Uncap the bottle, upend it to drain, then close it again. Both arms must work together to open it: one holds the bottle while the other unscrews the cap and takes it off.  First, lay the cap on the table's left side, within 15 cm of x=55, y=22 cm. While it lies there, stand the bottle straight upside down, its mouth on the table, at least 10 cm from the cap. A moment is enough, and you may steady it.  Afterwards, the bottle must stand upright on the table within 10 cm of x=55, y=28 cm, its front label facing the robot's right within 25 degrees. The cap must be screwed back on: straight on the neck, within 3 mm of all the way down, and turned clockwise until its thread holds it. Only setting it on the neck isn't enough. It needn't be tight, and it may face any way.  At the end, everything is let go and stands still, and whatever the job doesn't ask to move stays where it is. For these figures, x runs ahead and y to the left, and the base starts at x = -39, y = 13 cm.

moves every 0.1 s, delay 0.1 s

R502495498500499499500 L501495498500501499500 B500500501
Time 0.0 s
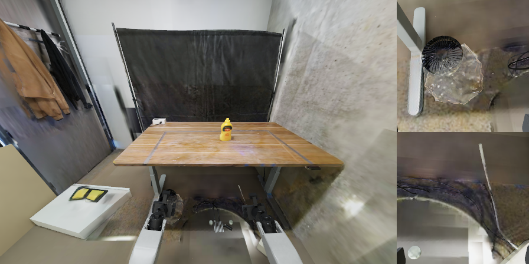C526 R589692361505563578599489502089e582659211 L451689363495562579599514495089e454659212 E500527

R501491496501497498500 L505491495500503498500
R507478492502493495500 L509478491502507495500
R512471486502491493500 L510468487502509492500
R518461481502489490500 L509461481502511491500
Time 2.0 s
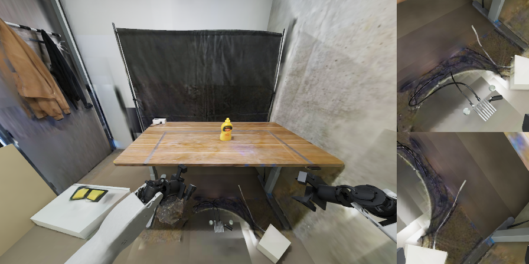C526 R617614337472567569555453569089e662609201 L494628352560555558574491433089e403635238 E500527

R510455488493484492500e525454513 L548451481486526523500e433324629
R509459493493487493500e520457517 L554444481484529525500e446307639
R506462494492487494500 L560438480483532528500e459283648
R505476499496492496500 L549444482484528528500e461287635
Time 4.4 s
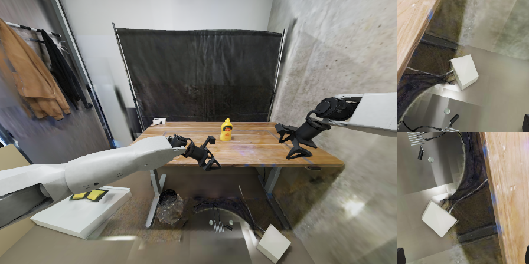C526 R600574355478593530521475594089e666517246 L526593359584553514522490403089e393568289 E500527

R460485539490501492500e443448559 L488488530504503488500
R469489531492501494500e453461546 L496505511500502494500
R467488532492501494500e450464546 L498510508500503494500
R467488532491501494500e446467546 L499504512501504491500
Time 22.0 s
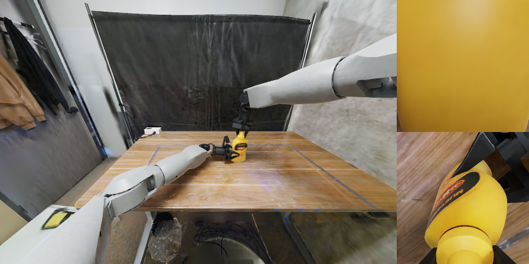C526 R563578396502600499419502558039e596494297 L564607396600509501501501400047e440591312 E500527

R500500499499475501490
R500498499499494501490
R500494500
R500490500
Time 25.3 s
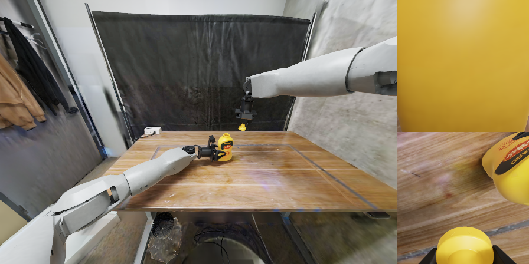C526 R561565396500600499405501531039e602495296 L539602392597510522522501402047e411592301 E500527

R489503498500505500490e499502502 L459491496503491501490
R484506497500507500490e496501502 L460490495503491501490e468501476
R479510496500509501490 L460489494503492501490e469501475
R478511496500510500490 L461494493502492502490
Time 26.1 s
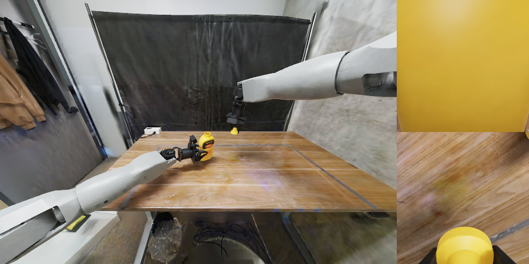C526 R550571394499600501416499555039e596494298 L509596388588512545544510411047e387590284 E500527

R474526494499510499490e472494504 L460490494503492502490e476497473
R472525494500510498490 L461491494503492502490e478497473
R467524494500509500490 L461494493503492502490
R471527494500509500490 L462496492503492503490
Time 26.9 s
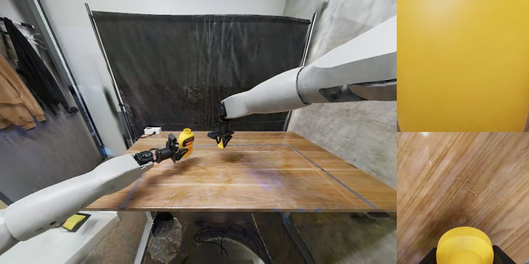C526 R532592391500600500438500578039e580495302 L480588384575511565563521425047e370583265 E500527

R472531494500510500490 L465490494503492502490e485493475
R474532493499510499490e474510508 L468492495503493502490e488494477
R475529493499508500490e474509507 L474496494502494502490
R476527494500506499490 L479500495501496502490
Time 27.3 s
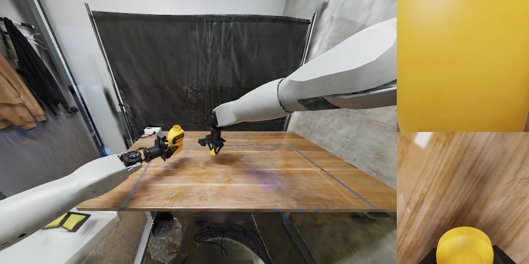C526 R522603389499600500450499587039e573500306 L467583383567509574570526433047e365580256 E500527

R480528496500507499490 L483497496501497501490
R487526497500504500490 L490497498512498512490
R493523498 L496497499522499524490
R496518498 L500497499526501529490
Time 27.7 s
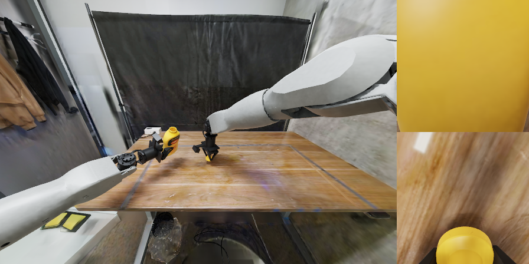C526 R516613388499600500456499590039e567504308 L462584382563509577568542440047e363577252 E500527

R497510499 L501495499518501520490
R497508499 L499491501519500520490
R498505500e490500500 L498492501517500517490
R498504501e490499499 L499495500520500521490
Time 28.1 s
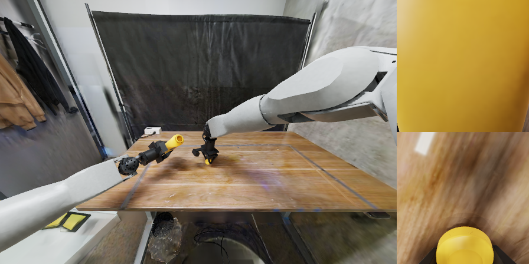C526 R515618387499600499456500590039e567507310 L462584382561507579550574455047e363577252 E500527

R496501500 L499496500517500518490
R495500500 L500495499519500521490
R496501500 L499494500517500518490e500503499
R496501500500500500520 L498493501520500522490e500504499
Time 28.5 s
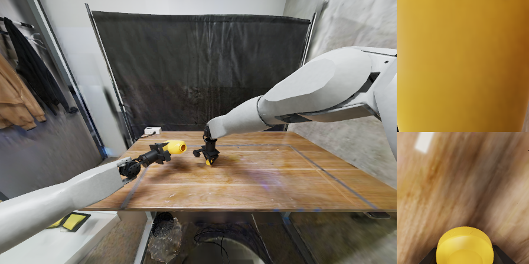C526 R517620387500600500457500590039e565506309 L462584382560503580521596480047e363577252 E500527

R496500500500500500520 L499498500517500518490
R497499500500500500518 L500506499518500522490
R497499499 L500503500516500518490
R496499500 L499497501520500521490
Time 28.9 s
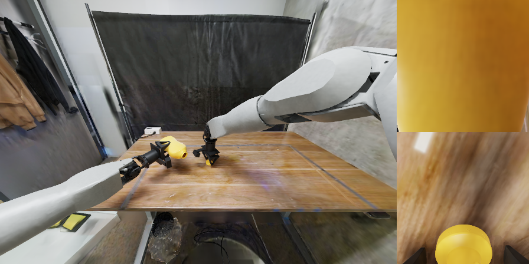C526 R517619388500600500457500590057e564506309 L462584381560499580491599507047e363577252 E500527

R497500499 L498494502517499518490
R498500499 L499493502520499521490
L499494501518500518490
R500497500500500500512e495496498 L499495501520500522490
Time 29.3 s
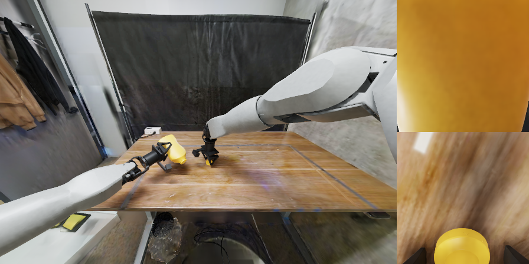C526 R516619388499600500457500590057e564506309 L462584381560495580464587533047e363577252 E500527

R500497500500500500512e495496498 L498496502517500518490
R500494500500500499507 L498494502520500521490
R501495501 L498494502517499518490
R501489501500497500500 L499493502519499520490
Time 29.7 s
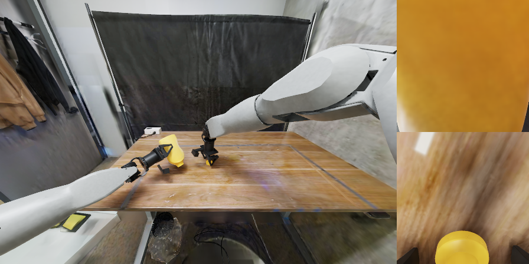C526 R515618387499600499457500590068e563505309 L462584381563493578441561553047e363576252 E500527

R501485500500494500500 L499495502520500521490
R501483501501494500500 L498495502519500520490
R502489502501497500500 L498494503511499510490
R502493500500496500500 L499494502507499506490
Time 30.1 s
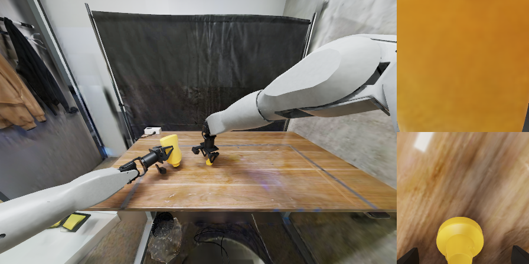C526 R515613388499600500451500587068e563503308 L462584381565491575429528565046e363575253 E500527

R502493499500494500500 L500496501506500506490
R502492500500494500500 L500495501506500506490
R502492500500494500500 L499495502506500506490
R502490501500494500500 L499495502507500506490
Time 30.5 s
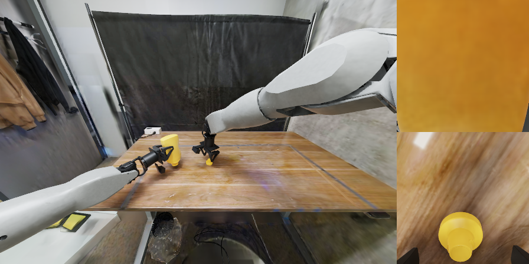C526 R515611387499600500445500583068e563502307 L462583381566491574427517567046e363575253 E500527

R503490501500494500500 L498495502507499506490e501504500
R503494501500496500500 L499495502504499503490e501504499
R502497501500482500500 L500500500503500503490
R502499500500467500500 L501505499504500506490
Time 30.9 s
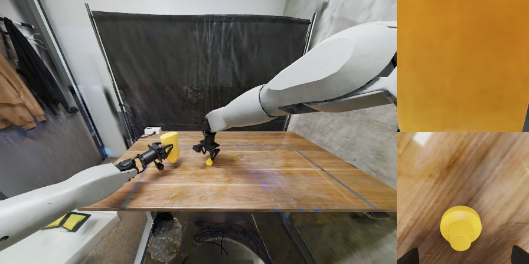C526 R515609387499600499439500579068e563500306 L462580382566489574426506567046e363576253 E500527

R501499500501462500500 L500501501504500504490
R501499500500462500500 L499498502
R502499500500462500500e512504503 L499497501
R502499500500462500500e517507505 L500497501
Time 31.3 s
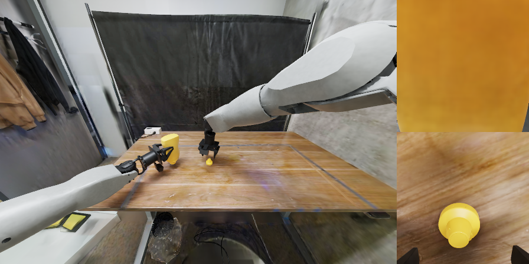C526 R515608388501600500405501531068e564500306 L462583381567490574426500567046e363576253 E500527

R503500500499479501500 L500497501
R506503500499496500500 L500497501
R504503501 L500497500
R502500500
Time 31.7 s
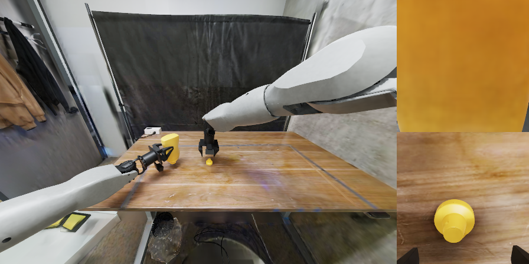C526 R514608387500600500400500504068e567502307 L462583381567490573426500567046e363576253 E500527

R502500500
R502500501
R502500501
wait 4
L500503500
L500506500
L500506500
L500508500
L501509500
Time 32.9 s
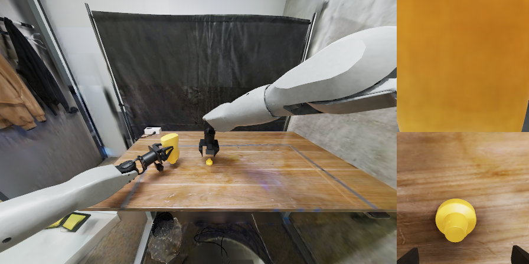C526 R514608388500600500400500505068e567502307 L462582381567489574426500567046e363576253 E500527

L501508500
L501509500
L501509500
L501508500
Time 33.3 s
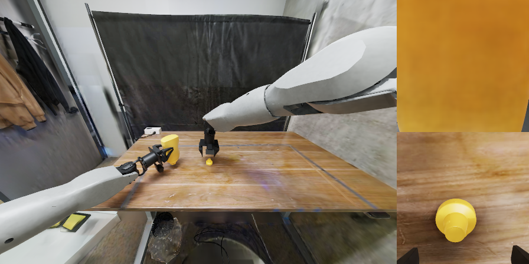C526 R514608388500600500400500505068e567502307 L462584382567489574426500567046e363577253 E500527

L501508499
L501509499
L501508500
L502509500
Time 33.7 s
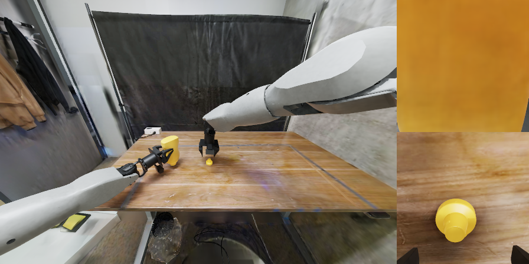C526 R514608388500600500400500505068e567502307 L462586382567489574426500567046e363577253 E500527

L502509499
L501507500
L501509500
L501509499
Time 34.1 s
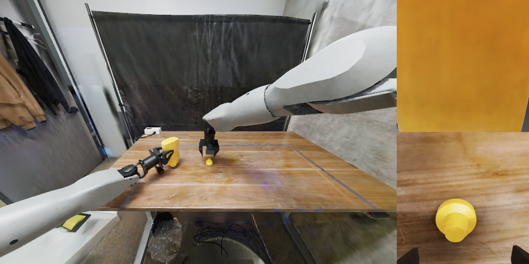C526 R514608388500600500400500505068e567502307 L462589382567489574426500567046e363578253 E500527

L501508499
L501508499
L501509500
L502508500
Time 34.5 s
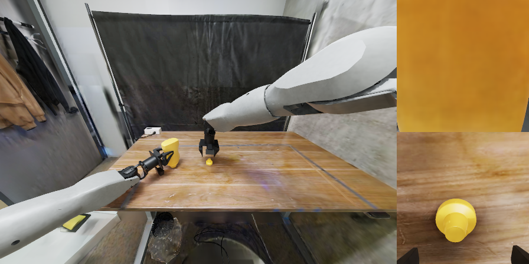C526 R514608388500600500400500505068e567502307 L461590382566488574426500567046e364579254 E500527

L502511499
L501514499
L501514499
L501513499
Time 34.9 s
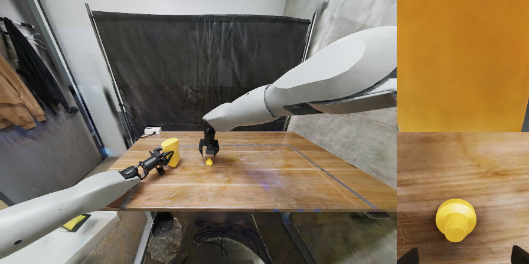C526 R514608388500600500400500505068e567502307 L462590382566486574426499567046e364579254 E500527

L501513498497500502490
L501513498497500502490
L501512498497500501490
L501512498497500501490
L501512498497500501490
L501512498497500501490
L501512498497500501490
R501504500 L501512498497500502490
R503508500 L501511498497500502490
R505516501500499500490 L501506499496500502490
R507524501499499500490 L500501499495500503490
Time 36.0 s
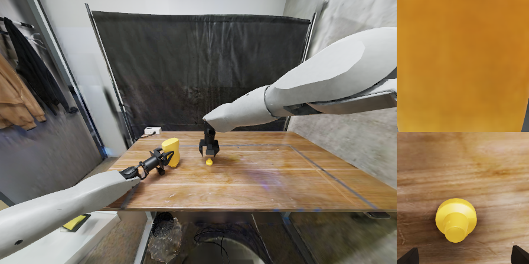C526 R515609388500600500400500505067e567503307 L462590382567487573426499567046e364579254 E500527

R505527499499500500490 L500496499493500498490
R503525499 L498491500491500494490
R500516499 L498492500485499484490
R500511499 L499494500480499477490
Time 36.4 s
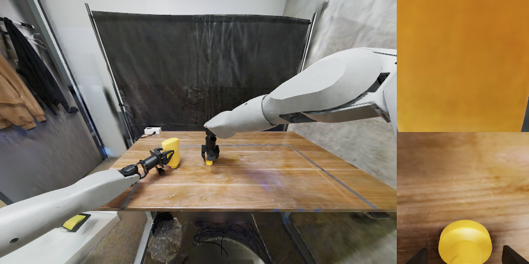C526 R516619388500600499400500505055e568507310 L462590382566492575426513566046e364578254 E500527

R500505500500500499460 L501495499476499471490
R500501500500500499460 L501495499483499479490
R499500500500500500460 L501493499483499478490
R499500500500500500461 L500493500486500482490
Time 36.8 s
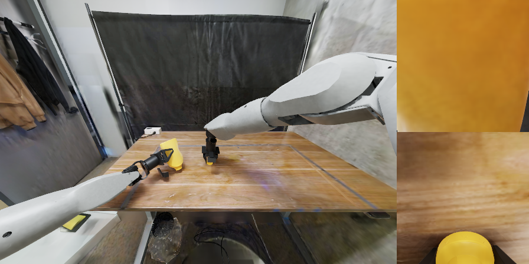C526 R517620388500600499400500505040e568508310 L462591382562495578437556554046e363579253 E500527

R499500500500500500461 L500494500483499478490
R498500500500499500461 L499494500486499482490
L500494500482499478490
L500495500484499481490
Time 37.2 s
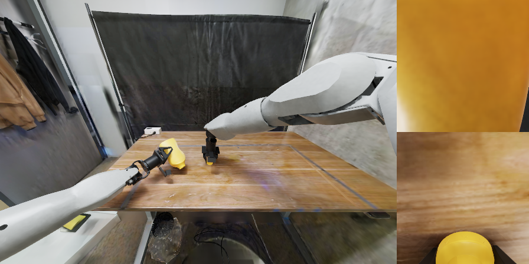C526 R517620388500600499400500505040e568508310 L462591382561496579454580539046e363580252 E500527

L499494501481498477490
L500495500485499482490
L500495500482499478490e501507497
L500495500484499481490e501507498
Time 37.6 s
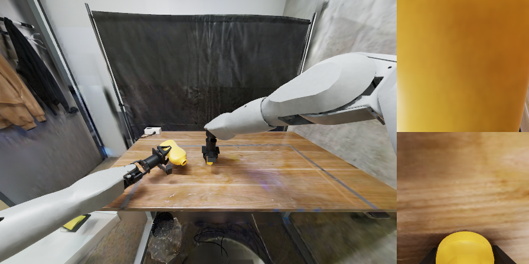C526 R517620388500600499400500505040e568508310 L461590382559500580484598511046e364581252 E500527

R500498500 L500498500480498477490
R500498500 L503502498483499481490
R500497500 L502498499482499478490
L501493500485500482490
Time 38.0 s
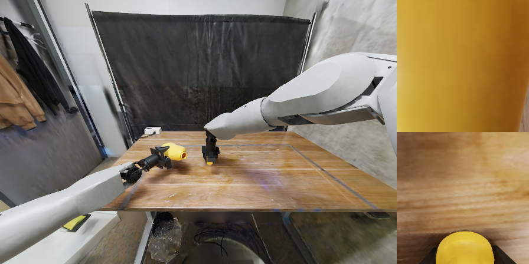C526 R517620388500600499400500505040e568508310 L461591382559505581515598483046e364582251 E500527

R500495500 L500494501482499478490
R501495500 L500495501484499482490
R501491500 L500497501481499478490
R500494500 L501497501484499482490
